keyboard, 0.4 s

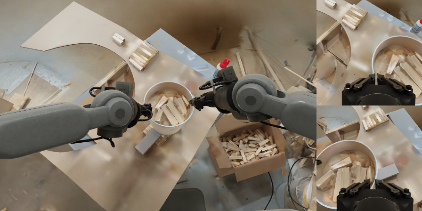R 117 715 373, -35 86 38, 87 14 47, 12. L -43 713 349, 20 85 48, 98 -13 -17, 7. Camera 961, 0 89 45, 100 0 0

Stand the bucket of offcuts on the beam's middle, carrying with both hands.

R> d2 f6 x12 L> d1 f6 x7
